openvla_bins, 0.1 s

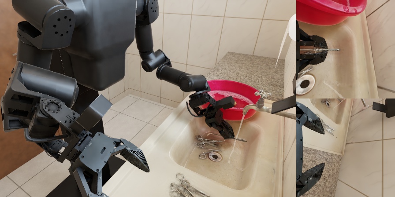R 1 201 396, 78 62 12, -27 49 -83, 95. L 404 185 934, 69 69 23, -41 63 -66, 10. Camera 675, 0 -87 -49

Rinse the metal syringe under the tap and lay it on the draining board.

128 128 128 128 128 128 255 124 128 117 126 133 125 0
